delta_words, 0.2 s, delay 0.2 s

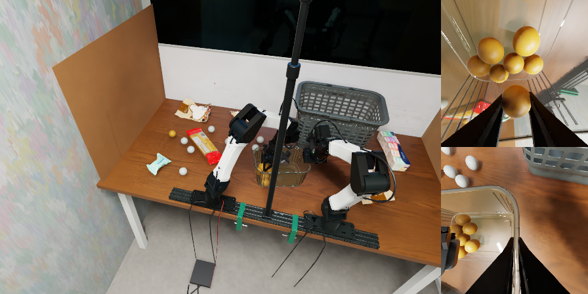R 413 900 898, -13 85 52, 99 13 3, 7. L 213 931 881, -33 94 -12, 5 -10 -99, 34. Camera 1022, 0 68 74, 100 0 0

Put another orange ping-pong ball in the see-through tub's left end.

R right 1 down 3 near 2 tipnear 1 close 7 L left 7 down 19 near 4 cw 2 tipleft 1 close 7
